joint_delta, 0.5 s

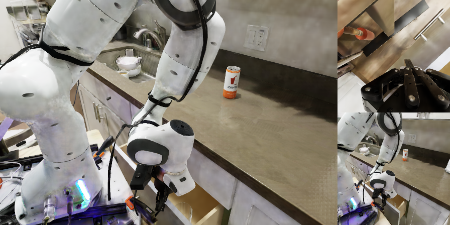R joints -26 44 5 -160 7 192 10, 215 -78 -224, -19 11 -98, 61 79 -3, 0. Camera 7 -505 438, 43 74 -51, 86 -51 0

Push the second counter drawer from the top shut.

R449504527507467518479499
